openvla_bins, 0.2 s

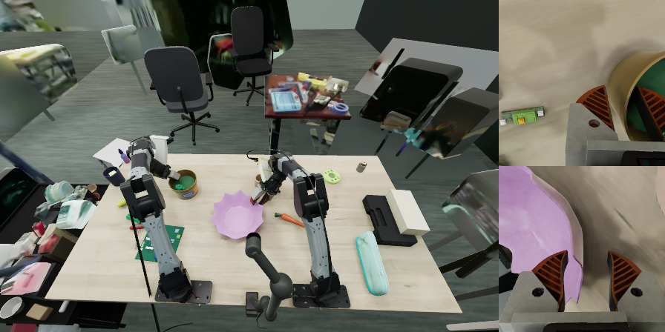R 40 176 952, -55 76 35, 66 13 74, 50. L -387 63 1015, 25 43 87, 92 17 -34, 35. Camera 877, -1 -66 -75

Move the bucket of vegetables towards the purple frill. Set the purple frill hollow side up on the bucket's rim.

128 128 128 128 128 128 114 128 129 128 128 128 128 80
